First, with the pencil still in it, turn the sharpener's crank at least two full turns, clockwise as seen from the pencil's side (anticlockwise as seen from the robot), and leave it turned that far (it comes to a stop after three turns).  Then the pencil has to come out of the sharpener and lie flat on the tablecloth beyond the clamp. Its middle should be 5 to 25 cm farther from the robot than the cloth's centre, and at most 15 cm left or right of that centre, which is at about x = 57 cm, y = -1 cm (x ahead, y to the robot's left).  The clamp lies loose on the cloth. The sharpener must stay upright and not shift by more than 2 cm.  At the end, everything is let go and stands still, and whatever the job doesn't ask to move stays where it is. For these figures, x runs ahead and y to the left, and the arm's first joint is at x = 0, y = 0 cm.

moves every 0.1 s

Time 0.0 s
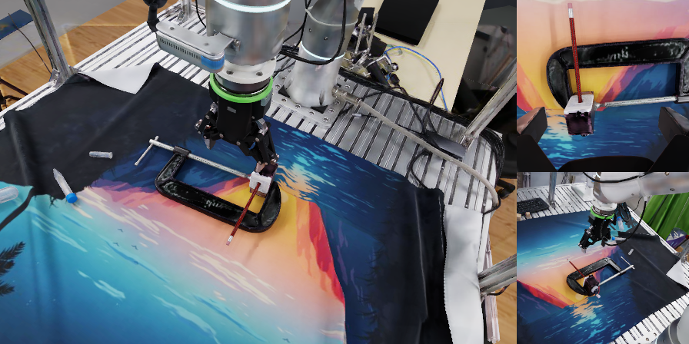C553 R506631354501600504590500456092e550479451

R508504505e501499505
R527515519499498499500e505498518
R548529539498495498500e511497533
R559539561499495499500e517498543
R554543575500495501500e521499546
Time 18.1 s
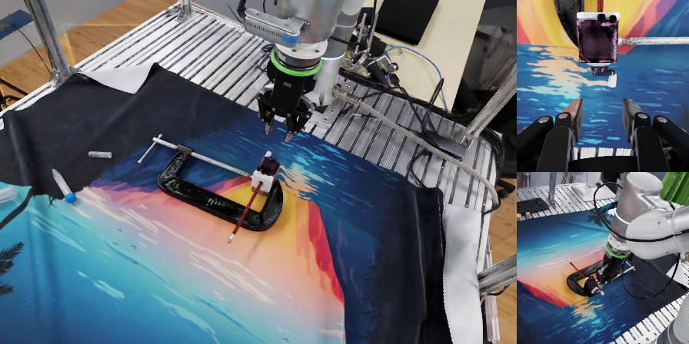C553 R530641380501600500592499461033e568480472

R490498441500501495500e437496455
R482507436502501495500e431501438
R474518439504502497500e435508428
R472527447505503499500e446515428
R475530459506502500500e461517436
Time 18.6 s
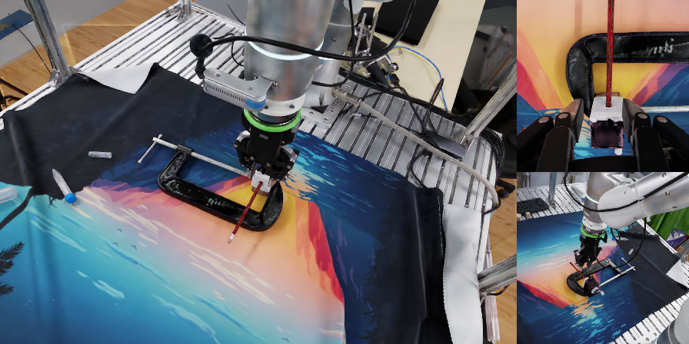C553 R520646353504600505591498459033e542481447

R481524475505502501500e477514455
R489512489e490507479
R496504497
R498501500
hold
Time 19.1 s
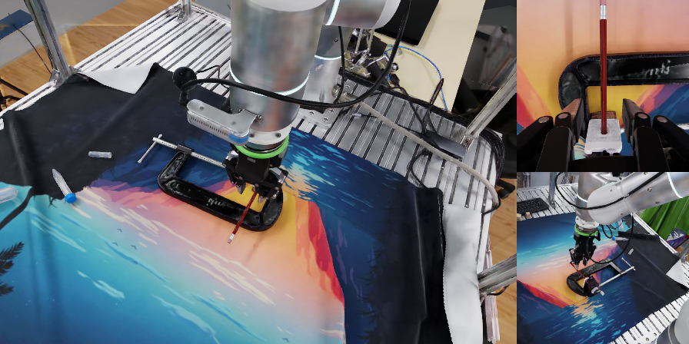C553 R517650348504600508591500458033e536484437

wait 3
R500507501500500500494
R500513500500500500494
R501517503500500499494
R501518504
R500517504
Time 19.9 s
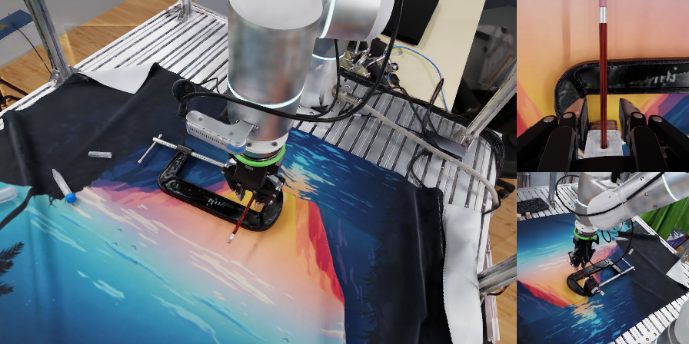C553 R516656347504600507591499458027e534486433

R500514503
R501514503501500500491
R501515502501500500491
R501511502501499500491
R501505502500500500481
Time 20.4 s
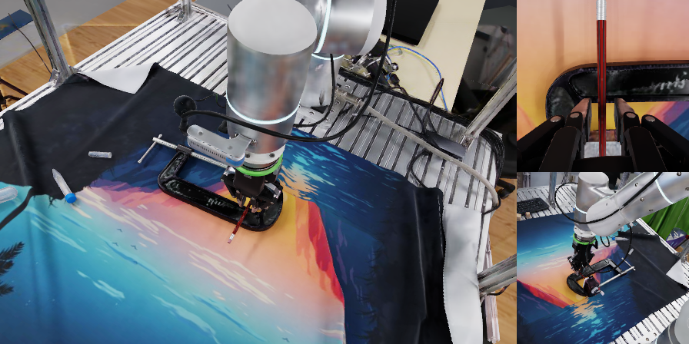C553 R516662348504600508591500458018e532488429

R501501501500500500482
R500501501500500500482
R500500501500500500494
R500500501500500500494
R500500500500500500494
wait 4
R498501495
R496501490
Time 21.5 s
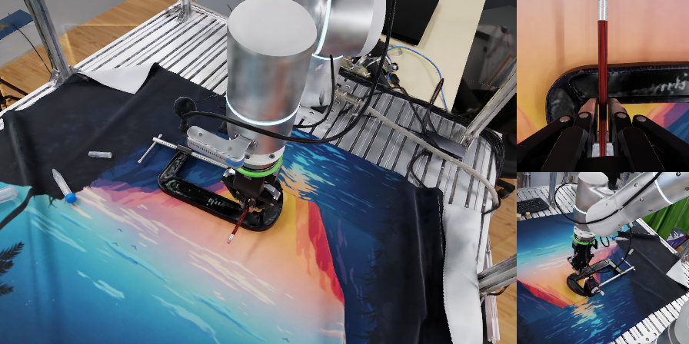C553 R516662347504600508591500458006e532488429

R494501485
R494501487
R495501488
R495501489
R495501488
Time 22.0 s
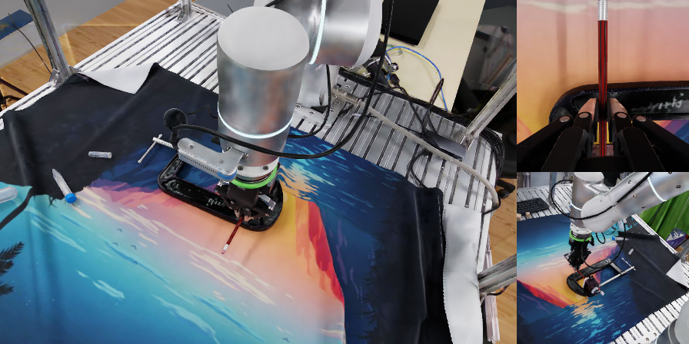C553 R514663342504600508591500458006e530490425

R495501488
R496501491
R495497490
R494493489
R496493490
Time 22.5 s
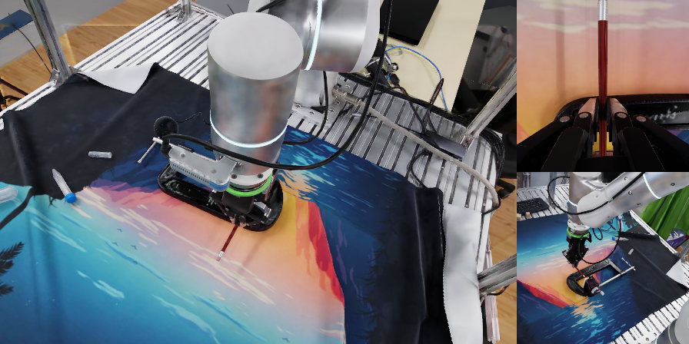C553 R511661338503600508591500458006e529491423

R498491492
R499488495
R499484493
R499486492
R500492495
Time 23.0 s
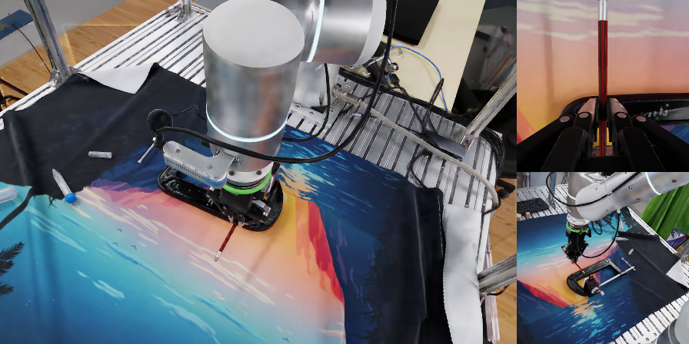C553 R510657336503600508591500458006e530491424

R500496498
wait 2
R501499498
R501499499
hold
R497501489499500500494e497504494
R486507463497500500494e490514478
R472515435495500501494e483527459
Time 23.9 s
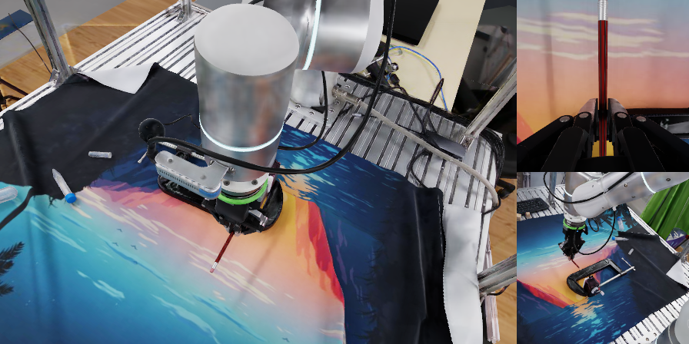C553 R509657330503600507591500458006e528492422

R461522421494500502494e480537448
R460524427495500503494e483539451
R470519450497501503494e489530465
R486510475e496515483
R496503491
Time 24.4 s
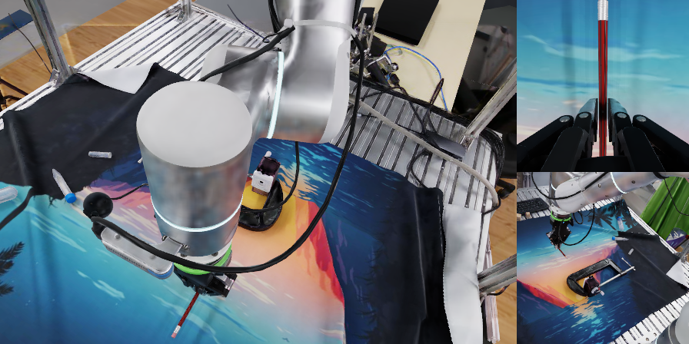C553 R495666304500600500591500458006e522506403

R499500497
hold
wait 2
R500503500
R500505500
R500506501
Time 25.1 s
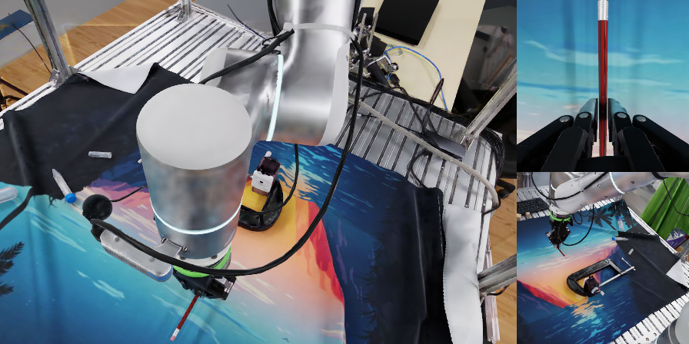C553 R495666303500600500591500458006e522507403

R500507501
R500507502
R500506502
R501505502
R501505501
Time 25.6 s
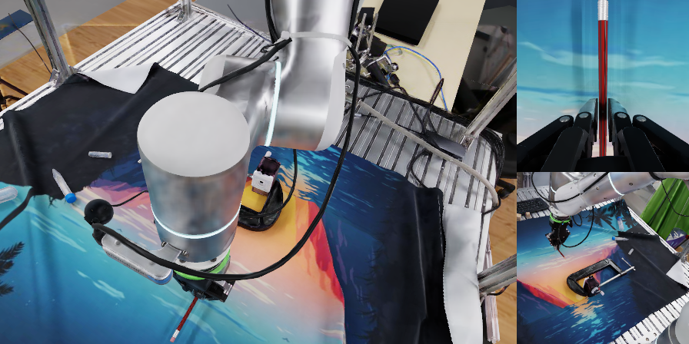C553 R494669303500600500591500458006e521508402

R501505502
R500504502
R500504502
R500504501
R500504502
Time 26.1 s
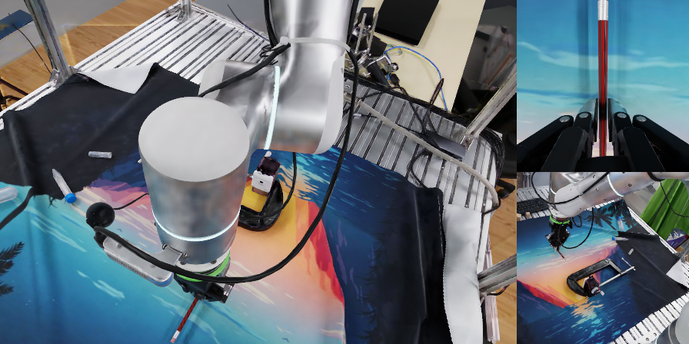C553 R494670303500600500591500458006e521509401

R501504502
R501503501
R501504502
R500504501
R500504502
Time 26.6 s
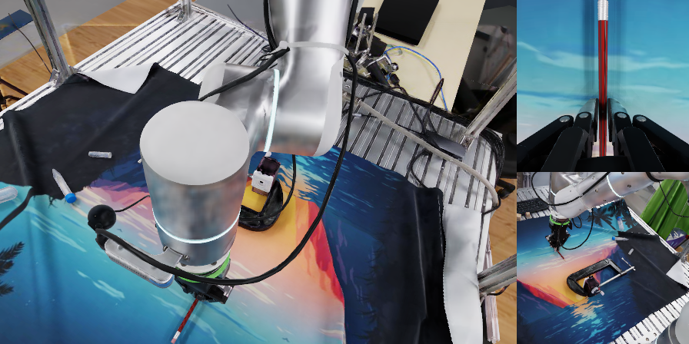C553 R495671303500600500591500458006e521509401

R500504501
R500502501
R500502501
R500500501
hold
hold
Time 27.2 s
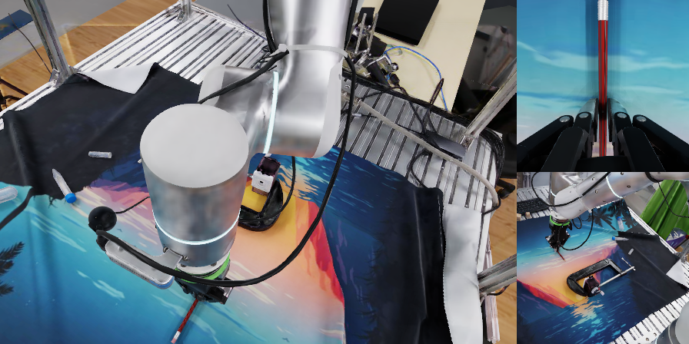C553 R495672303500600500591500458006e521510400

R500500501500500500520
R500500501500500500520
R500500501500500500520
R500500500500500500509
hold
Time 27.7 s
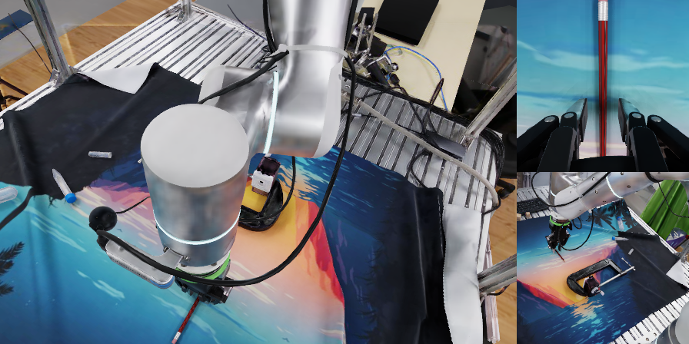C553 R495672303500600500591500458026e521508402

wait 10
R503480504499500499500e499489514
R509436515e500467544
R513400524e506452568
R514406516497499501500e511458562
R511449505497499501500e509479533
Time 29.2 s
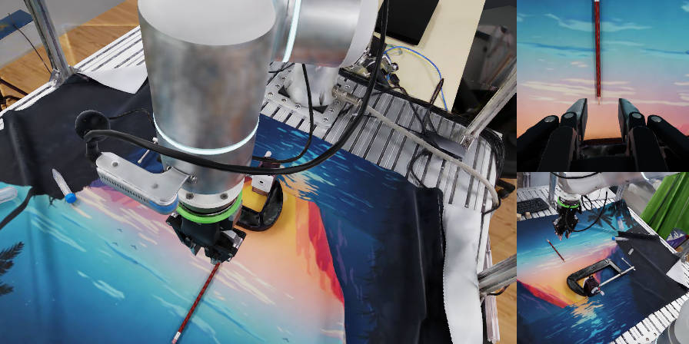C553 R497642311499600499591500458026e523496420

R508487502
R504503505
R502503503
R502502502
R501501501
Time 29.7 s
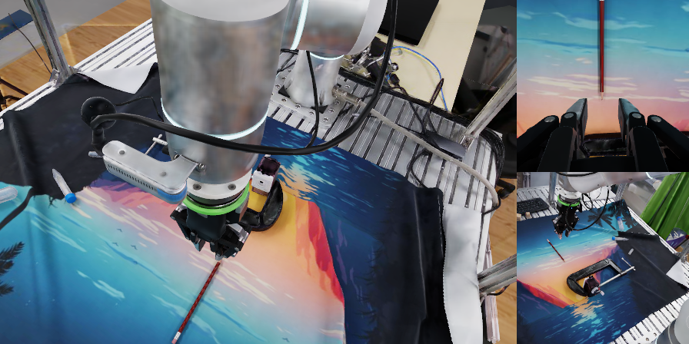C553 R498641312499600499591500458026e523494422

R501501501
R502501501
R502501501
R501501501
R501501501
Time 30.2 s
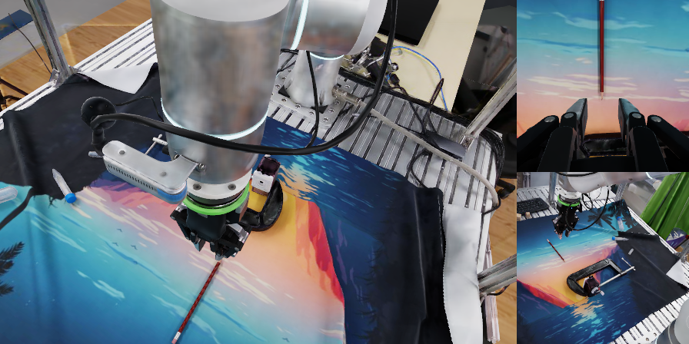C553 R498641312499600499591500458026e523494422

R502501501
R502501501
R501501501
R501501501
R502501501
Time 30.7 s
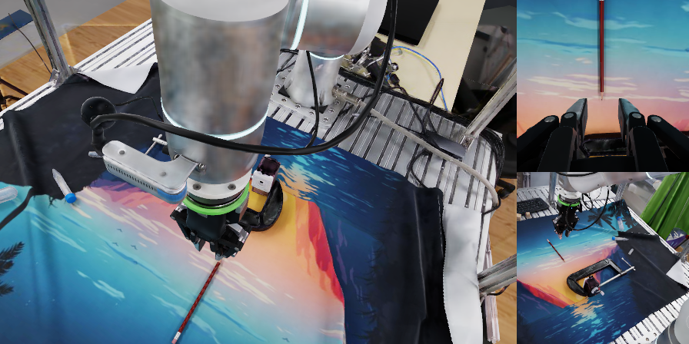C553 R498641312499600499591500458026e523494422

R502501501
R502501501
R502501501
R502501501
R501501501
done
